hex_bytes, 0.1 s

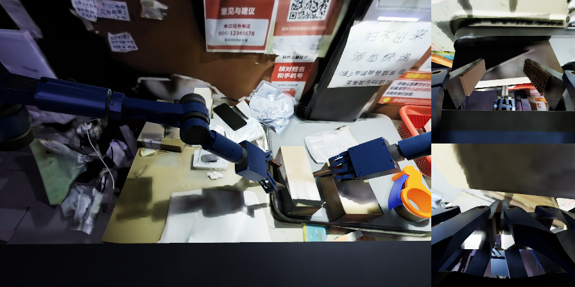R 310 542 296, -60 79 12, -1 15 -99, 0. L 193 550 293, 72 69 6, 2 -10 99, 61. Base. Head 0 53. Camera 648, 0 80 60, 100 0 0

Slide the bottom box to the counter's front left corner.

7ED7EB7B4800800800FFF7D080D7C1800800800350800800800800800
